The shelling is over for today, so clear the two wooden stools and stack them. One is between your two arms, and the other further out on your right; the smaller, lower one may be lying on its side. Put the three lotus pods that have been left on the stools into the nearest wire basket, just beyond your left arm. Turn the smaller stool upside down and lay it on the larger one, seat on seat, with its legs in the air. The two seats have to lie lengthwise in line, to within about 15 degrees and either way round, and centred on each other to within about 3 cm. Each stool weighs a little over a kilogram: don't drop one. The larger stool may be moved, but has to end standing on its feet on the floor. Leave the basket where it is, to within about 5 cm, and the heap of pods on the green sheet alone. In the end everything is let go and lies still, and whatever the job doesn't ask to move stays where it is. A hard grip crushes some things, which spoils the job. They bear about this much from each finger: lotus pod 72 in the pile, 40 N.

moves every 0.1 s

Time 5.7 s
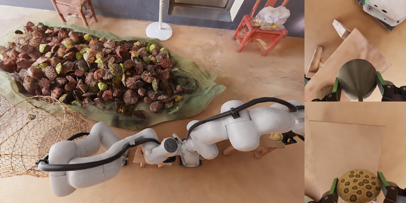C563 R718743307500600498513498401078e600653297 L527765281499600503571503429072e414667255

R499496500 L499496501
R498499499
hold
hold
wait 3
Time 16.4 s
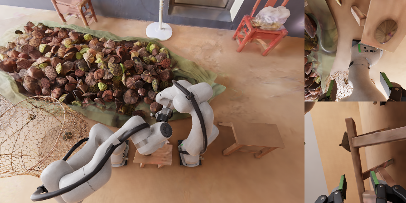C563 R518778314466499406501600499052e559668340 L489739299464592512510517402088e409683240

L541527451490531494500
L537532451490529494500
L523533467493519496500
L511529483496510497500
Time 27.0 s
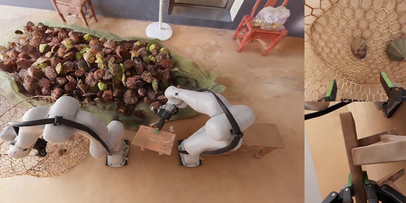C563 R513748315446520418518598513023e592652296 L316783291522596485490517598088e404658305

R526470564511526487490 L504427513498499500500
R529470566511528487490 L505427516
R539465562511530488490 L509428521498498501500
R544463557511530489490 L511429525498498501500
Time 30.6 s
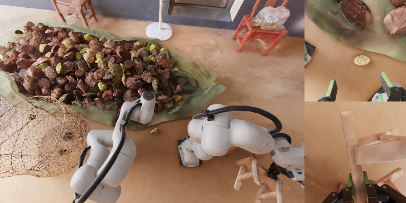C563 R687750248500596471432479430023e574653292 L497762343496600497575505566088e446680238

R522549447498517494490 L536563476502505498500
R520552449498516495490 L533564477502504498500
R519551459498512494490 L526557483501502498500
R518546467498510495490 L518550488501501498500
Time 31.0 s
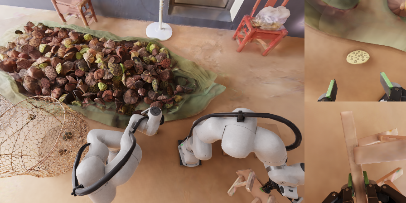C563 R690776225495595470414481453023e600653289 L510789333499600500579501561088e448676242

R516529483499505496490 L510534496
R514517493499500497490 L506524498
R513502500499497496490 L502510499e510502501
R510496501499497497490 L502504499e505503499
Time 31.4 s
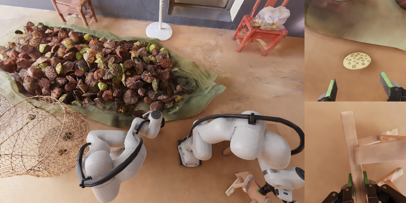C563 R692785221495595470411482457023e610656288 L512798332500600500579500561088e453673247

R510494500499497497490
R510493500499497497490
R510493500499497497490
R510494501499497498490
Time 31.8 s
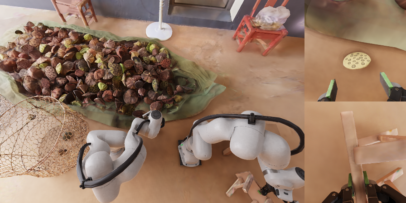C563 R693784221497595470412483456023e609655288 L512798332500600500579500561088e453674246

R507496501
R504499501
R502499499
R502499499
hold
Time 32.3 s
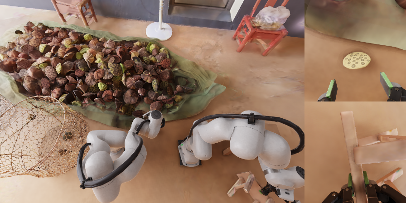C563 R694783221498595469412484455023e609655288 L512798332500600500579500561088e453674246

hold
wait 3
R500503501499500501490 L499505502
R500507501498500502490 L499510504
R500513501 L499521506
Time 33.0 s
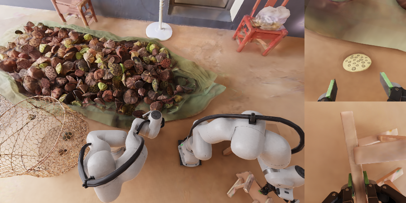C563 R694785222496595468413481455023e611656288 L512800333499600500579500561088e456673248

R501516501499501501490 L500529505499501500500
R501515500 L500532504
R500513500 L501529503
R500507500 L502524501
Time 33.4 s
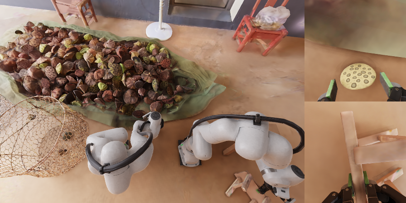C563 R694791222496594467412481456023e615658287 L511812334499600499580501560088e467672256

R500504500 L502521499
R499503500500500500530 L502514500e513507500
R499504500500500500530 L501509501e509507498
R499504500500500500530 L500504501501500499460
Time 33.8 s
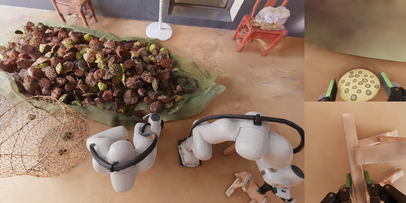C563 R695790221496594467413481455034e616658287 L512818334499600499580501560086e472674257

R497505502501501501522 L500502499500500500460
R497496506501500501513 L500500501500500500460
R498487509501500501505 L500499501500500500460
R502464511504502499500 L500499501500500500460
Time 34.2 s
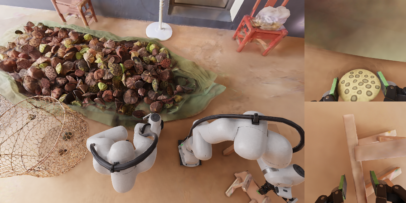C563 R695786223496594468412481455052e612657288 L512818334500600499580501560078e472675257

R502451511507505499500 L500499501501500500460
R501448502515512498500 L500494501
R500455494520518498500 L500488501
R493473483524521497500 L499477498
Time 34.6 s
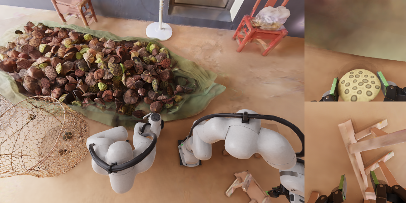C563 R695765222496599489404493472052e603654288 L512815335500600501580500560078e470674256

R486485481523521496500 L499469497
R475498480523521494500 L498470497
R468499479523521492500 L498477497
R464497480523521490500 L498489500
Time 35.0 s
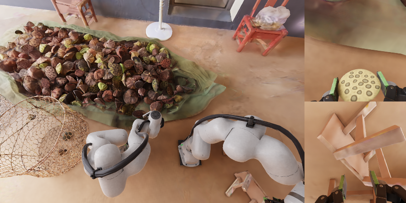C563 R684761212507597522400507504052e604655283 L512805334500600500580500560078e460671252

R464494480521521489500 L499496499
R467489480519522487500 Le501504495
R469485479517522486500 Le501505495
R472483475515523485500
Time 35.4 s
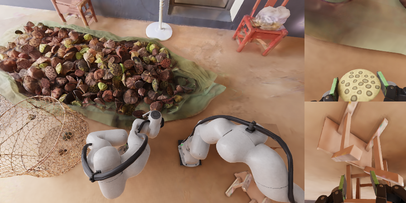C563 R669755202536585539410519539052e599655279 L511804334499600500580500560078e460672251

R475483472514524485500
R480495470512524485500
R483508470511523487500
R488534477510523490500
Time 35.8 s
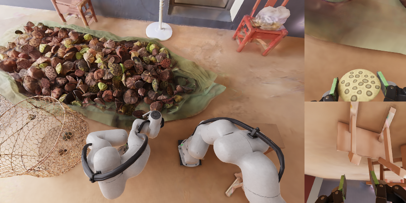C563 R660753190564568535434525571052e599657274 L512804334499600500580500560078e460673250

R488550482511522492500
R495560492510518494500e534517475
R503559497508513496500
R514545503505506498500 Le502505495
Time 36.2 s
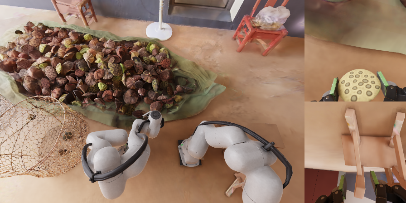C563 R659775187576559528454519587052e610663265 L512804334500600500580500560078e460673250

R515533505502501499500 Le502506494
R512516504
R509512503501499500500
R504508501
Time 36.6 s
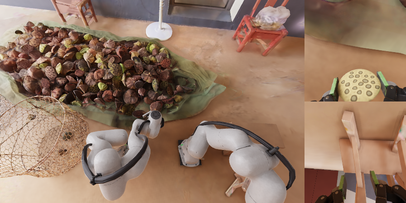C563 R663782189576558529453518586052e615666262 L511804334499600500580500560078e460674249

R501505499
R499502499
R499502501
R499503501
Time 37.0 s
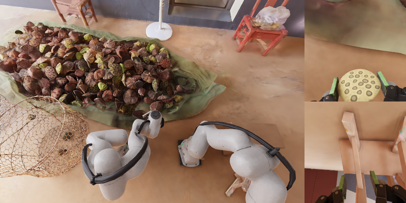C563 R664783189576558530453518586052e616667262 L512804334500600500580500560078e460674249

R500502500
hold
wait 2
R504505502 L498491501
R509508505 L496483502499500501490
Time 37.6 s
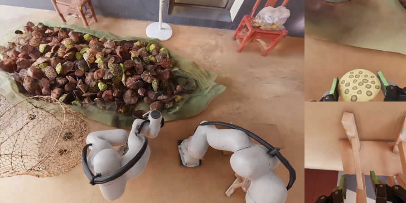C563 R665784190576558529453518586052e617667261 L512802335500600500580500560078e459674248

R519516509500499499500 L478466510497496504490
R526521511 L461456517496493506490
R529524511 L444452522495491507490
R529522510 L440456521494490508490
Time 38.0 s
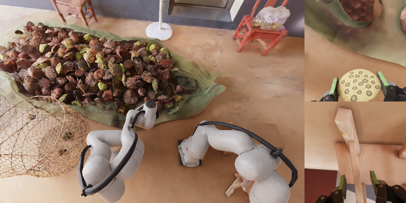C563 R675792195576557530452518586052e623670261 L495786342492599493572510569078e455677244

R524516508 L435460519494488509490
R519514506 L434460519494487508490
R513510504 L434460515495486507490
R510507503 L434459513496486507490
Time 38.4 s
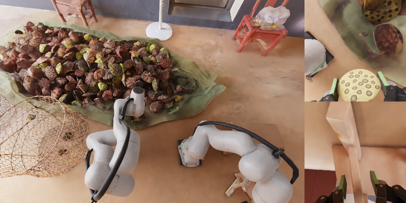C563 R682798198576557530452518586052e627673261 L468770349484597483554523581078e462679244

R505503501501500500460 L435457510497486507490
R502501499501500500460 L435456509498485506490
R500499498500500499460 L436454506500485505490
R500499499500500499460 L437454503500485505490
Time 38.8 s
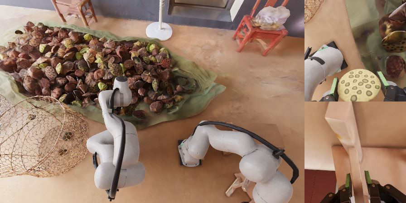C563 R683798197576557530453518586026e627674261 L441752353480595478532528590078e472680250

R500499500500500500469 L439451499500485506490
R500500501500500500478 L440450498500484505490
R500500502500499500483 L442449497501485504490
R500500502500499500483 L442448496501486503490
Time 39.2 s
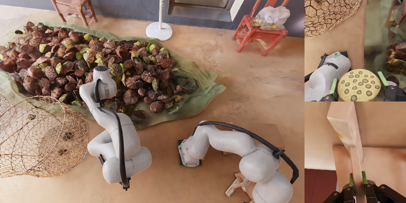C563 R683798197577557530453518586018e627674261 L418735353479594475511528595078e478677259

R503498503498499504483 L444448493502486503490
R506496505496499509490 L445447491502486503490
R513490509492500516490 L443449487502486503490
R519487512490500519490 L442450486502486502490
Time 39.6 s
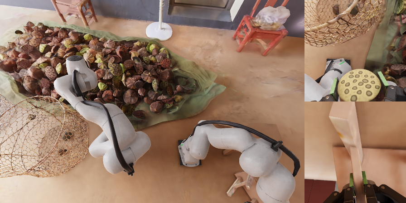C563 R686796199566570525449517584018e627669268 L392711348480594474486523596078e477669273

R521487513489501521490 L440456482502485501490
R520489513489501522490 L438460480502485501490
R518493511489501523490 L434476476503485501490
R518494512489500523490 L432487473503485500490e465480520
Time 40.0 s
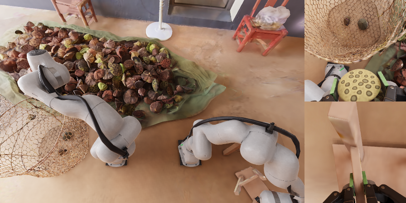C563 R696792204540591511444515582018e627664282 L365697339484595474464519591078e467660285

R518496511489500522490 L433512471503485499490e463482516
R517497509489501522490 L435526473503486498490
R519494507488501522490 L441542476503488497490
R520490507488501522490 L446547476503489497490
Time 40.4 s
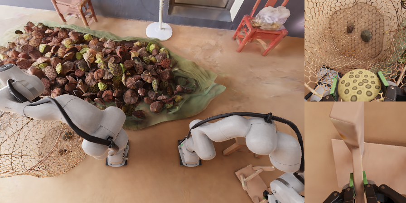C563 R704792210509599495440509579018e635668294 L339710327493597477447516583078e452654292

R520484506488501522490 L451553479503491497490
R521479504488501522490 L453555478504492498490
R520475504488501521490 L456558478505492497490
R520472506489501521490 L459560479505493497490
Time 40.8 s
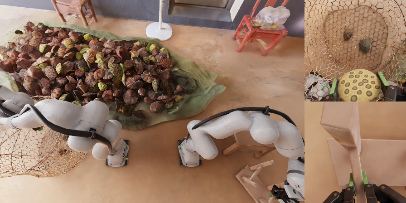C563 R712786214478595478438504578018e646678305 L320733318500598482437514576078e435652297

R513472503492501516490 L464564481504495498490
R509472500494501512490 L468567483504496499490
R504480497497501505490 L476570486504496499490
R500488497 L480572487503497499490
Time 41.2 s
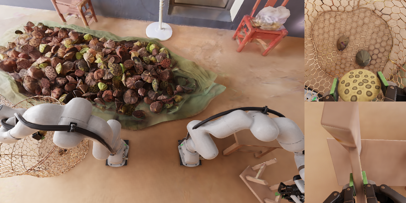C563 R715780215465589472438501579018e651684308 L308762310504599487432512572078e417654301

R500494498 L485574492502498499490
R500494497 L488575494502499500490
R502493499 L491574495
R502493499 L493572496501499500490
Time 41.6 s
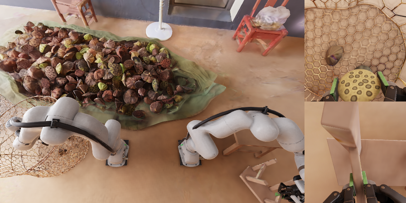C563 R715779215465589471438501579018e651684308 L304793307505599490431511571078e399660305

R500495499 L496561498
R499497500 L496551500
L498534501e480515512
L499525501e486512511
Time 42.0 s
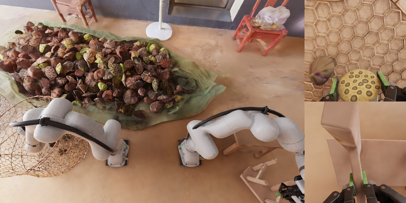C563 R715779214465589472438501579018e651684308 L303813307505599490430511571078e386668308

L499511501501501500514
L499503500500501500510
L499498498500500500510
L501499500500500500505
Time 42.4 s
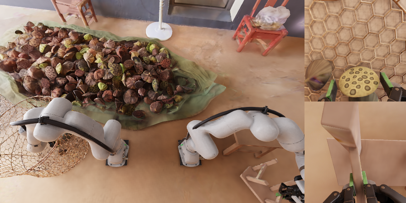C563 R715778214465589472438501579018e651684308 L302815307505599491430510571088e385669310

hold
hold
R500490500 L501492501
R501481501501499500490 L501485501
R504463506506496501490 L501471500
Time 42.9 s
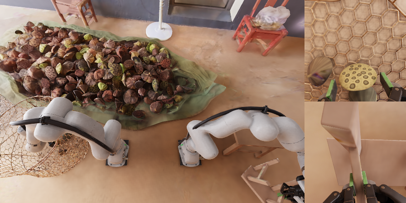C563 R715773215465590473437499578018e650682308 L302810308505599491430510571088e388667309

R507452511510493501490 L501464498
R512453521515487502490 L501454498501500500500
R515461528519482503490 L501450499502501499500
R514466536517480503490 L501448499504501499500
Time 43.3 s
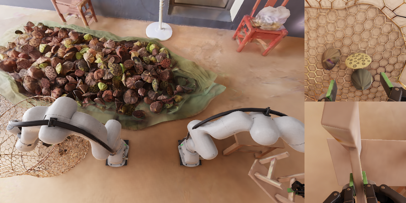C563 R720755225467593487422481560018e644676303 L302791307505600493431508572088e398660305

R513463538515479502490 L499448499506501499500
R507455542510478500490 L499449499506501499500
R501453543506480499490 L499449499505501499500
R501456542501481496490 L500449500503501500500
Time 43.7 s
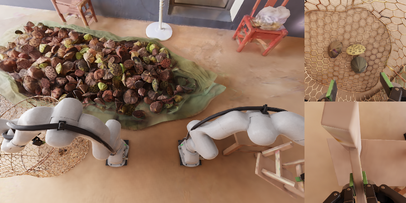C563 R723737242472595490408476530018e636669303 L302769307505600501432503573088e408656301

R500459544500483496490 L500449500
R501463547499484494490 L501449499
R502465549498485492490 L500448499500500500500
R500475554498486491490 L500449499499500501500
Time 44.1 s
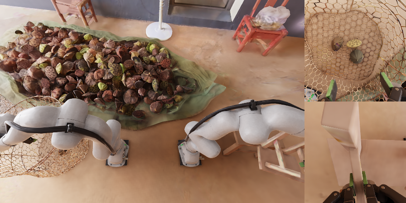C563 R723722262484597484401485507018e619659303 L302748307504600502432501573088e416653299

R498481558499488492490 L501449500
R499489561499490492490 L501449500498499501500
R500490562498492493490 L500448500
R500492563497494494490 L500449499498499502500
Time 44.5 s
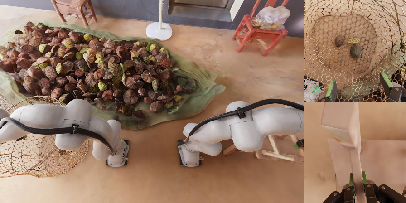C563 R722717286495598481400494493018e605654297 L302726307502600500432501573088e421653298

R499491563497496495490 L501450500498499502500
R500498554497498496490 L501456500
R499506545498499496490 L501461500498499501500
R500515527499499497490 L499470499
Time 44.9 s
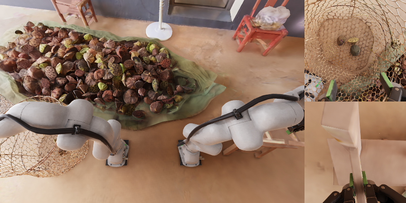C563 R720719306500598478401498490018e603653298 L302708307499600498431500572088e422652298

R502518517 L500475500
R501515507 L500484500499499500500
R502511505 L499488499
R503503505 L499496500
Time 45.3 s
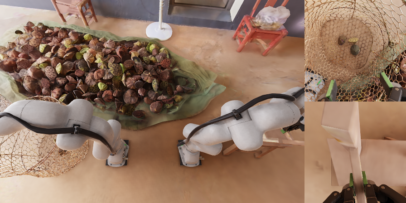C563 R720725308501598478401498490018e602653297 L303701307498600498430501572088e422652298

R503498504
R503495504
R502496504
R502497504
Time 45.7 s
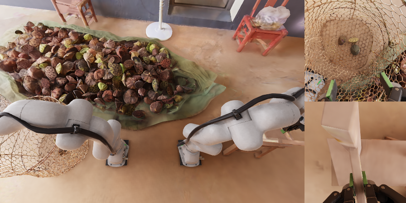C563 R720725309501598478401499490018e602653297 L302701307498600497430501572088e421652298

R502497504
R502497503
R501498501
hold
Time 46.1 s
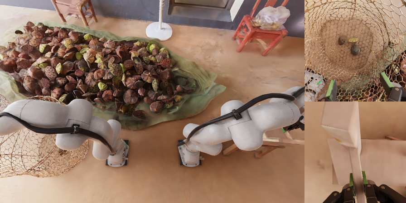C563 R721725309502598478401500490018e602653298 L302701307498600497430501572088e421652298

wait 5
R499503501
R498506501499500500490
R498513501
R499517501
R499518501
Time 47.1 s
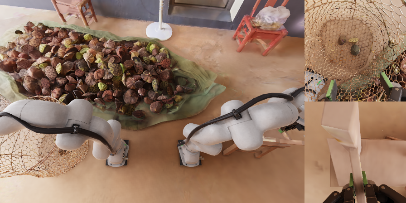C563 R720730310501597477401499490018e602653298 L302701307499600497430501572088e421652298

R499516500500501500490
R500512500
R501511500
R501508501
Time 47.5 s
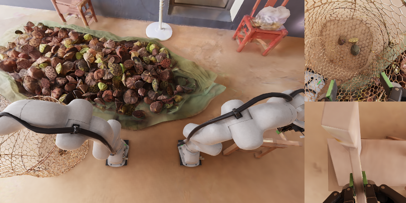C563 R720734310501597476400499491018e603653298 L302701307499600497430501572088e421652298

R500506501
R499503501500500500534
R499503501500500500534
R499503501500500500534
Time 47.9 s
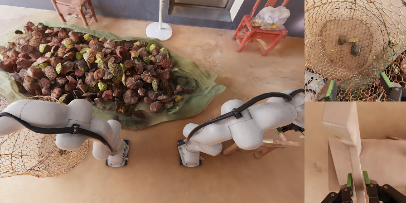C563 R720734310502597476400499490030e603653299 L302701307499600497430501572088e421652298

R499506500501500500526
R499499502501500500517
R499489505501500500509
R498469509
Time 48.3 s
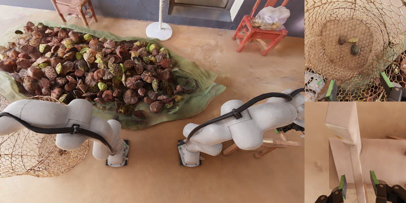C563 R720731311502597477400500490052e603653298 L302701307499600497430501572088e421652298

R498459511
R499453512
R498454512
R499466509
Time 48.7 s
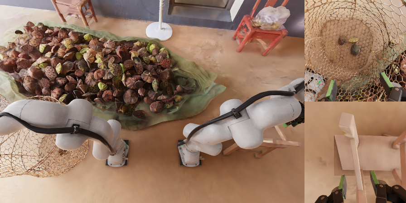C563 R719711315502597477400500490052e603653299 L302701307499600497430501572088e421652298

R500476508
R501492503
R501499502
R500503501
